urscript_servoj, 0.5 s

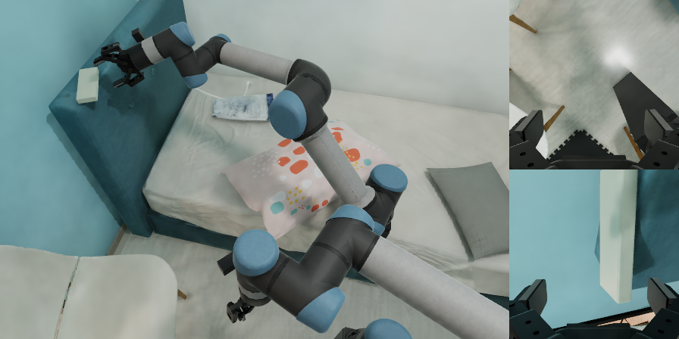R joints -201 -45 51 -157 -45 69, 940 -285 1007, 84 43 -34, -30 -16 -94, 85. L joints -204 -117 117 -88 -90 19, 321 255 866, -3 1 -100, -68 -74 1, 85. Camera 275 479 1679, 14 -59 -80, -97 -23 0
servoj([-3.5128, -0.7934, 0.8974, -2.7411, -0.7893, 1.1957]) # right
rq_move(0) # right
servoj([-3.5548, -2.0427, 2.0446, -1.5423, -1.5679, 0.3251]) # left
rq_move(0) # left

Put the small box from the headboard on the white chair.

servoj([-3.5114, -0.7863, 0.8995, -2.7575, -0.7860, 1.2044]) # right
